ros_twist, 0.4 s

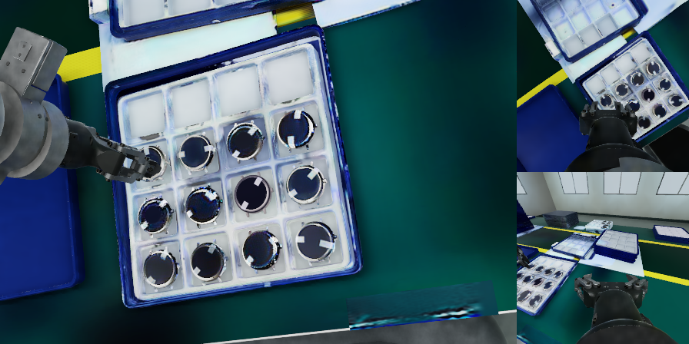R 296 -344 166, 77 21 -60, 27 -96 1, 102. L 309 122 47, 7 -4 -100, -55 -83 0, 51. Camera 114 -225 697, 22 29 -93, -12 -94 -32

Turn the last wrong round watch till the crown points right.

right_twist: {linear: {x: 0.000, y: 0.000, z: 0.000}, angular: {x: 0.00, y: 0.00, z: 0.00}}
right_gripper: {position: 0.102}
left_twist: {linear: {x: 0.002, y: -0.001, z: -0.035}, angular: {x: 0.00, y: 0.00, z: 0.00}}
left_gripper: {position: 0.050}
